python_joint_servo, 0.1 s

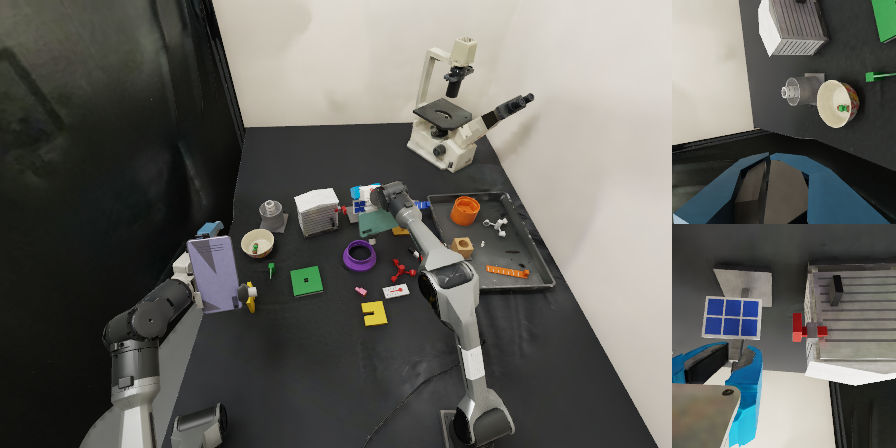R joints 20 131 -123 -3 42 -38, 675 -75 121, 73 17 -67, -22 97 0, 23. L joints 18 54 -59 -34 51 -99, 330 258 268, 87 -16 -47, -47 8 -88, 48. Camera -112 -6 858, 66 1 -75, 1 -100 -1
right.servo_j([0.344, 2.285, -2.145, -0.049, 0.726, -0.658])
right.gripper.move(0.023)
left.servo_j([0.311, 0.934, -1.024, -0.585, 0.889, -1.727])
left.gripper.move(0.048)

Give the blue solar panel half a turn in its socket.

right.servo_j([0.344, 2.283, -2.142, -0.049, 0.725, -0.657])
right.gripper.move(0.006)
left.gripper.move(0.049)
